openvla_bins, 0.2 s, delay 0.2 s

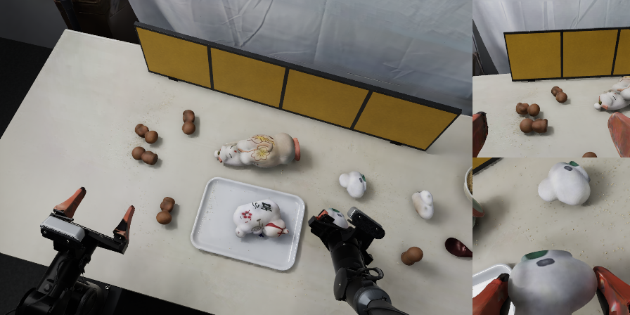R 233 154 940, 7 -37 93, 82 55 16, 71. L -268 93 825, 34 -79 52, 94 33 -10, 100. Camera 985, 0 -43 -90

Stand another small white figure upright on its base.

138 139 125 110 121 171 177 128 128 128 128 128 128 255
